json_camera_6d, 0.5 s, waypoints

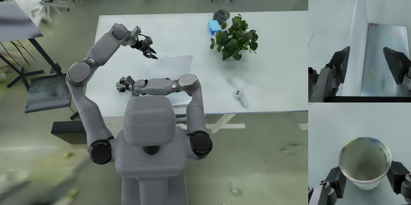R -282 -129 1368, -64 -7 76, 54 -74 39, 53. L 12 -317 1136, 70 23 68, 19 85 -49, 50. Camera 1192, 0 -46 -89
{"right": {"position": [-0.282, -0.129, 1.368], "rotation": [-0.537, -0.664, -0.520, 0.543, -0.744, 0.389], "gripper": 0.053}, "left": {"position": [0.012, -0.317, 1.136], "rotation": [0.687, -0.475, -0.550, 0.194, 0.849, -0.491], "gripper": 0.050}}

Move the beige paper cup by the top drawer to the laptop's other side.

{"right": {"position": [-0.260, -0.149, 1.332], "rotation": [-0.537, -0.664, -0.520, 0.544, -0.744, 0.388], "gripper": 0.046}, "left": {"position": [0.012, -0.317, 1.136], "rotation": [0.687, -0.474, -0.551, 0.193, 0.850, -0.490], "gripper": 0.050}}
